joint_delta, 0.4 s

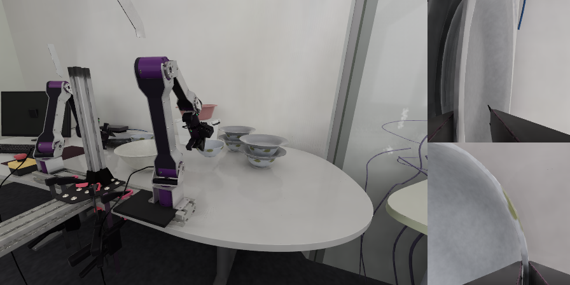R joints 11 79 46 -28 8 105, 316 -252 107, 47 -4 -88, -88 7 -47, 4. L joints 25 117 38 57 10 -86, 437 463 67, 90 24 -35, 34 9 94, 18. Camera -372 -583 348, 90 36 -27, 37 -93 0

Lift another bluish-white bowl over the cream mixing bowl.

R498496514487487470496 L504480470510504504501
